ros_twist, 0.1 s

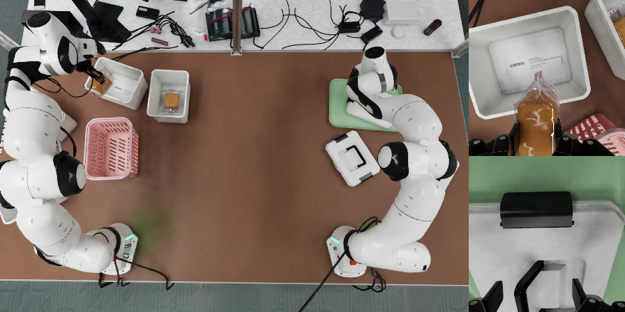R 683 -678 56, -15 -37 -91, 92 -39 1, 77. L 676 578 264, -2 -1 -100, -53 -85 2, 39. Camera 142 -3 1302, 19 0 -98, 1 -100 0

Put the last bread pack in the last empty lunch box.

right_twist: {linear: {x: 0.000, y: 0.000, z: 0.000}, angular: {x: 0.00, y: 0.00, z: 0.00}}
right_gripper: {position: 0.077}
left_twist: {linear: {x: 0.112, y: -0.007, z: -0.076}, angular: {x: 0.04, y: -0.01, z: 0.43}}
left_gripper: {position: 0.039}
